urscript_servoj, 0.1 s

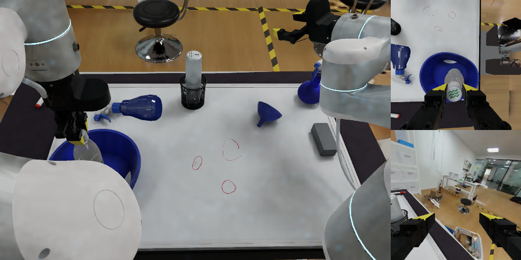R joints -84 68 -25 106 -7 97 -15, 944 -261 274, 76 55 -35, 63 -76 17, 87. L joints 144 102 21 137 50 37 -9, 522 261 260, -2 -1 -100, -100 -1 2, 30. Camera 69 33 813, 64 -2 -76, -2 -100 2
servoj([-1.4639, 1.1861, -0.4336, 1.8569, -0.1143, 1.6860, -0.2604]) # right
rq_move(0) # right
servoj([2.5170, 1.7764, 0.3696, 2.3898, 0.8665, 0.6494, -0.1649]) # left
rq_move(166) # left

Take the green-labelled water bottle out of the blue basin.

servoj([2.5156, 1.7915, 0.2174, 2.3626, 0.7950, 0.5712, -0.2099]) # left
rq_move(255) # left
